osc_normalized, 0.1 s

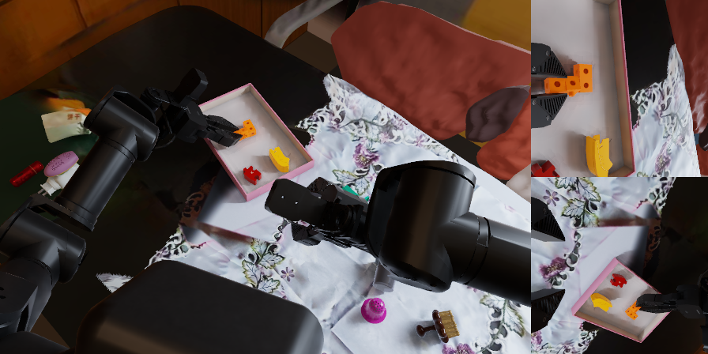R 419 -4 173, 42 42 -81, 90 -8 43, 58. L 643 236 25, 50 -51 -70, -71 -70 0, 19. Camera 25 -70 876, 52 19 -83, 34 -94 0

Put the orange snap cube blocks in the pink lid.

[0.000, 0.000, 0.000, 0.000, 0.000, 0.000, -0.09, 0.002, -0.001, 0.002, 0.000, 0.000, 0.000, 1.00]
